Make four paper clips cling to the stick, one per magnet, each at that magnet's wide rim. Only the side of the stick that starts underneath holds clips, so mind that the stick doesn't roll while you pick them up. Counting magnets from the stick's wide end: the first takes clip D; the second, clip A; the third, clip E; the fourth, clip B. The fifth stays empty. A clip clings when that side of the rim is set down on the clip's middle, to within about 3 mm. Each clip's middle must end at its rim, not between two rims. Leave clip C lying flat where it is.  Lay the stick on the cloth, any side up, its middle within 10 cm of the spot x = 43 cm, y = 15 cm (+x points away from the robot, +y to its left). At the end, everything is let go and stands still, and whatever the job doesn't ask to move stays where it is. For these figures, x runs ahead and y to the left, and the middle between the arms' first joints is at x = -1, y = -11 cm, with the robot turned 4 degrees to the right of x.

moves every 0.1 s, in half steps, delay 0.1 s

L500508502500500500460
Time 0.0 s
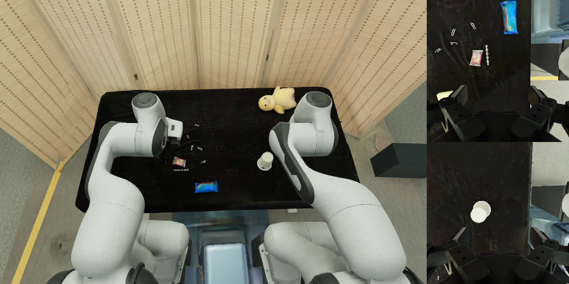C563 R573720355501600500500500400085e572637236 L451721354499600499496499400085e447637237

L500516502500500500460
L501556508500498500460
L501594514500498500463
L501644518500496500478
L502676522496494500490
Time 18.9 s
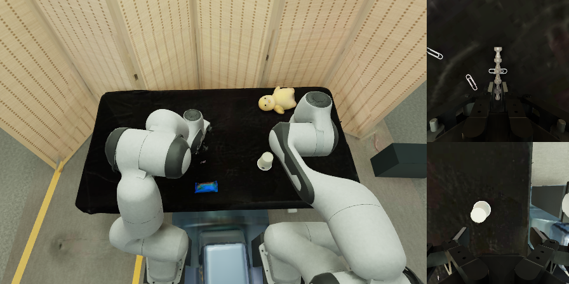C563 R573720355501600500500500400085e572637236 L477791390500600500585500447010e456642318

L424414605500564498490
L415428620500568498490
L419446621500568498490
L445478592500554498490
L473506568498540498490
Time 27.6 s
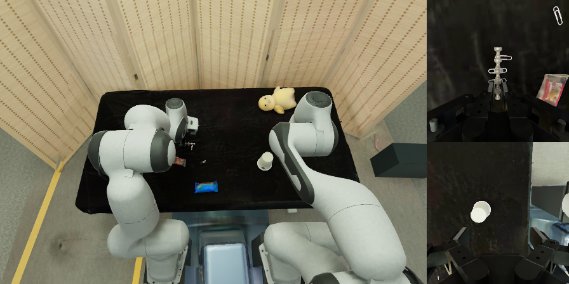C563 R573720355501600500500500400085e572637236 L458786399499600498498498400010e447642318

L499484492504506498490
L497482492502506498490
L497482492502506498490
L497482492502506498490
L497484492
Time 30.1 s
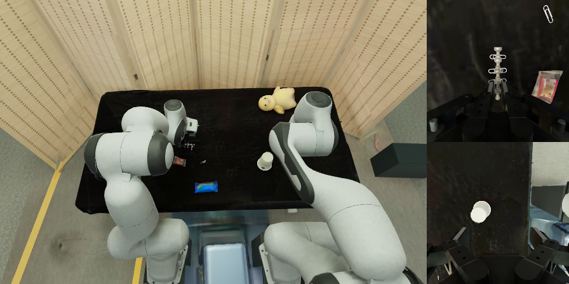C563 R573720355501600500500500400085e572637236 L458784397500600500495500400010e446640315

L500502504
L500500506
L500500506
L500500506
hold
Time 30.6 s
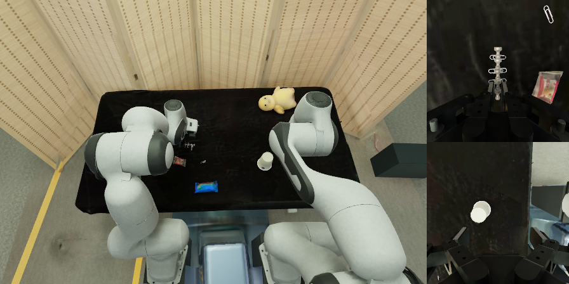C563 R573720355501600500500500400085e572637236 L458784397500600500495500400010e446641316

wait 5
L500502498
L500506498
L500510498
L500516498
L500516500
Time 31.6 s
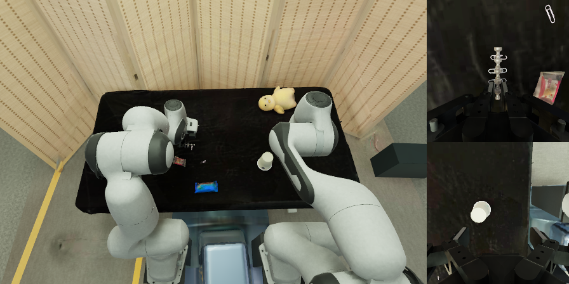C563 R573720355501600500500500400085e572637236 L458785397500600499495499400010e446641317

L500514502
L500510504
L500506506
L500502506
L500500506
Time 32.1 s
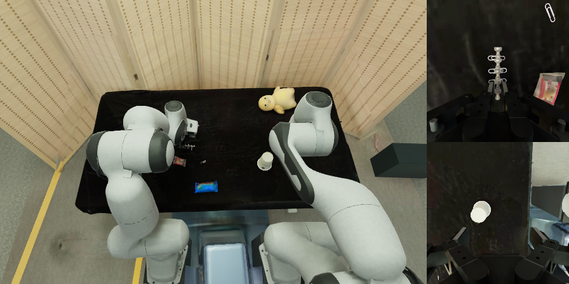C563 R573720355501600500500500400085e572637236 L458787397500600498495498400010e446642318

L500500506
L500502504
hold
hold
hold
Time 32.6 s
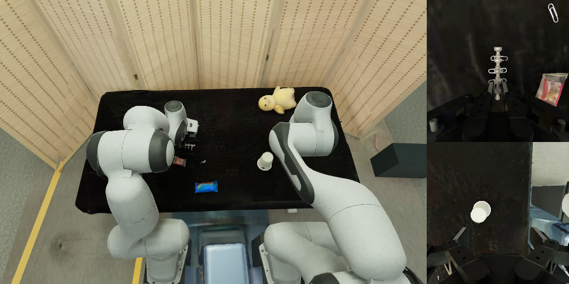C563 R573720355501600500500500400085e572637236 L458787398501600500495500400010e446642318

hold
L498502498
L498506498
L498510498
L500514498
L500518496
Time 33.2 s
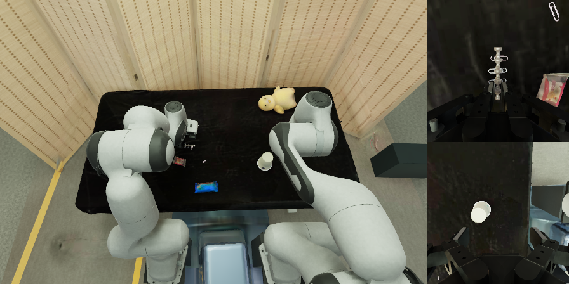C563 R573720355501600500500500400085e572637236 L458788398500600500494500400010e446643319

L500520496
L500518496
L500516498
L500510498
L500506500
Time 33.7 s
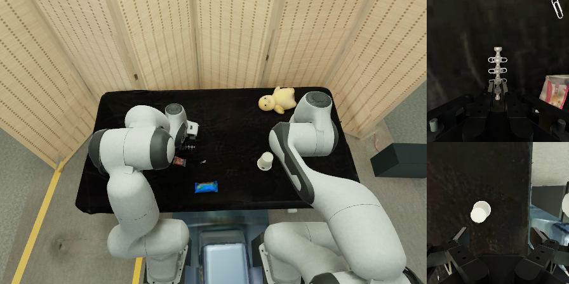C563 R573720355501600500500500400085e572637236 L458791397500600500494500400010e446644321

hold
hold
hold
hold
hold
hold
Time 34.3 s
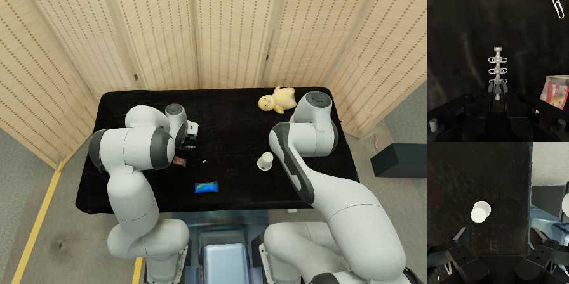C563 R573720355501600500500500400085e572637236 L458791397500600500494500400010e446644321

hold
L500494498
L502486498
L510470495500518500490
L517454493500536500490
L535440486500560500490
